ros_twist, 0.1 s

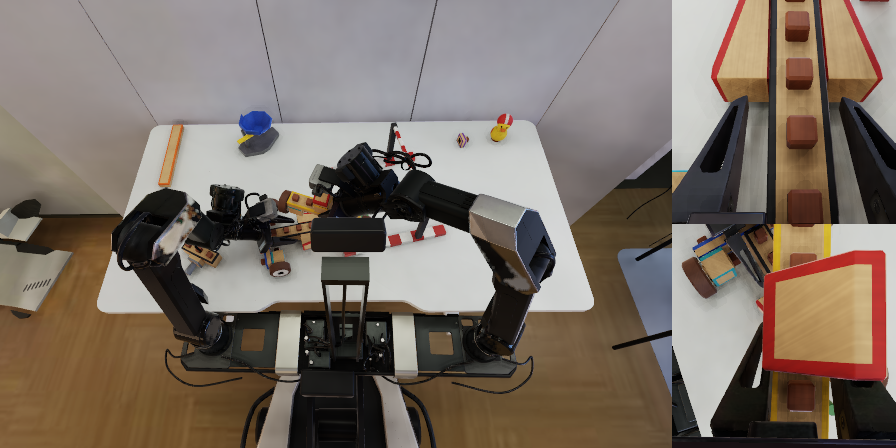R 222 48 190, 26 64 -72, 95 -32 6, 31. L 246 146 36, 22 -84 -50, -97 -25 0, 54. Camera -173 1 859, 47 3 -88, 3 -100 -2

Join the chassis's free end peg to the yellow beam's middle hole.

right_twist: {linear: {x: 0.000, y: 0.000, z: 0.000}, angular: {x: 0.00, y: 0.00, z: 0.00}}
right_gripper: {position: 0.000}
left_twist: {linear: {x: 0.007, y: -0.022, z: -0.010}, angular: {x: 0.00, y: 0.00, z: 0.00}}
left_gripper: {position: 0.054}
